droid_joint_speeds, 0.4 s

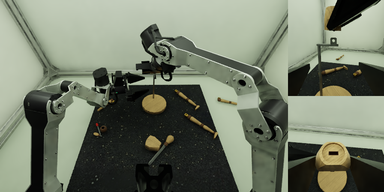R joints 38 116 112 -44 23 24, 468 -17 233, 71 8 -71, 10 -99 -1, 51. L joints -11 127 70 57 64 0, 456 32 162, 23 -97 -1, -97 -23 2, 88. Camera -44 9 591, 70 4 -71, 3 -100 -3

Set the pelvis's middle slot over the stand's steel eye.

[-0.01, 0.02, 0.02, -0.01, -0.01, 0.00, 0.55, 0.00, 0.02, -0.02, 0.07, 0.00, -0.01, 0.00]
